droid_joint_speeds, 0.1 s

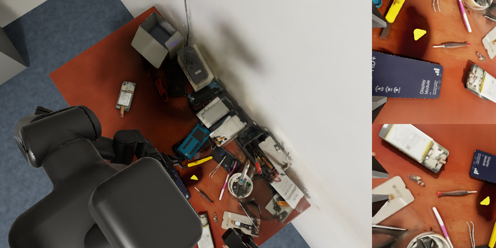R joints 58 -58 -16 -134 23 14 65, 168 -308 128, -4 28 -96, 99 16 1, 23. L joints 33 33 -41 -129 -37 35 -43, 106 17 53, 6 -59 -81, -100 -8 -2, 90. Camera 187 28 1048, 10 13 -99, 81 -59 0

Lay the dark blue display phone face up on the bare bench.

[0.00, 0.00, 0.00, 0.00, 0.00, 0.00, 0.00, 0.77, -0.22, -0.13, -0.29, 0.15, -0.19, 0.05, -0.18, 0.15]
